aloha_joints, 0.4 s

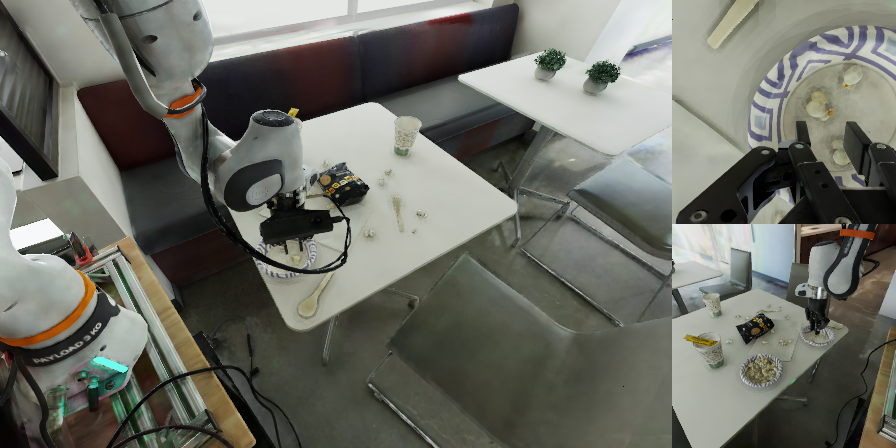R joints -13 16 7 -153 -13 170 -59, 401 -30 44, -1 -1 -100, -90 44 0, 32. Camera 176 -430 646, 44 49 -75, 75 -67 1
[-0.233, 0.282, 0.122, -2.673, -0.225, 2.960, -1.024, 0.36]

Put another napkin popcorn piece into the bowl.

[-0.183, 0.261, 0.204, -2.570, -0.178, 2.836, -0.935, 0.42]
